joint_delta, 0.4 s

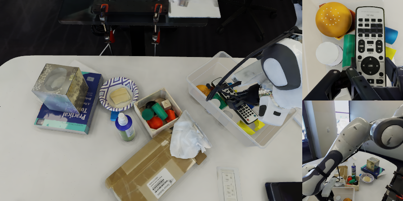R joints 37 71 -1 -67 4 112 2, 486 369 56, -38 -23 -90, -52 86 0, 49. Camera 810 64 687, -45 0 -89, 1 100 0

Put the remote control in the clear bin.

R501499500499498499497516
